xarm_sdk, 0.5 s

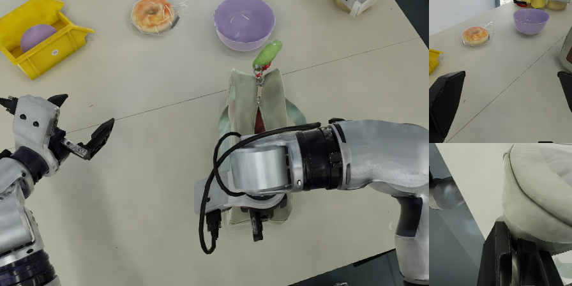R 226 -53 111, -17 -8 -98, 96 -24 -14, 4. L 444 167 173, 68 -68 -28, -71 -70 -5, 82. Camera 99 62 695, 41 -12 -90, -29 -96 0
right.set_servo_cartesian([225.7, -53.2, 111.5, -171.7, 6.9, 76.8])
right.set_gripper_position(46)
left.set_servo_cartesian([443.6, 166.6, 172.9, -169.7, -73.6, -55.5])
left.set_gripper_position(850)

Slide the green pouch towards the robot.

right.set_servo_cartesian([226.8, -52.0, 112.7, -171.9, 6.4, 77.0])
right.set_gripper_position(5)
